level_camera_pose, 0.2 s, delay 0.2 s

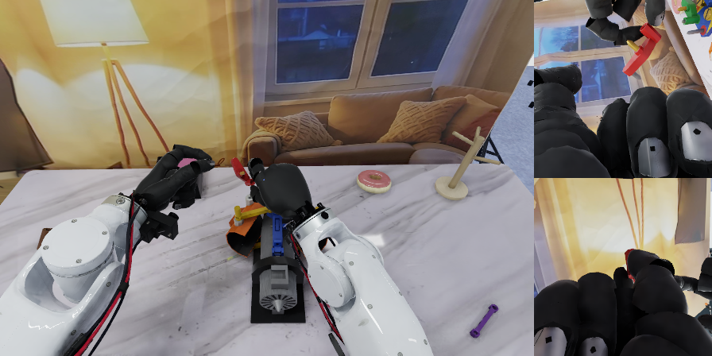R -37 436 435, -74 49 47, -16 54 -82, 8, tips -48 -120 188, -38 -136 193, -50 -116 104, -25 -109 113, -14 -106 108. L -116 379 422, 89 -20 42, -28 50 82, 42, tips -27 111 211, -14 155 213, -23 116 122, -2 109 119, 11 106 111. Camera 703, -1 70 71, 100 2 0
R491609359426549547484554418008t500500500i500500500m500500500r500500500l500500500 L471595355589480542472550582042t500500500i500500500m500500500r500500500l500500500

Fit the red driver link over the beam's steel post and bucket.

R494610364433569526510543411000 L465594355598492518486538592045
